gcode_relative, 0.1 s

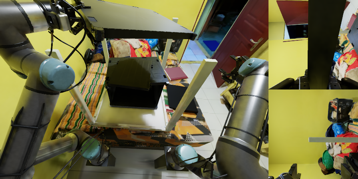R 410 -474 627, 95 31 1, 1 0 -100, 88. L 383 253 849, 86 -49 -14, -8 14 -99, 32. Camera -117 41 974, 64 1 -77, 5 -100 2

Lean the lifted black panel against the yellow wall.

T1 G91 G1 X0.0 Y0.0 Z0.0 A0.0 B0.0 C0.0 S87.4
T2 G91 G1 X12.0 Y28.1 Z3.6 A3.8 B1.1 C2.4 S0.3
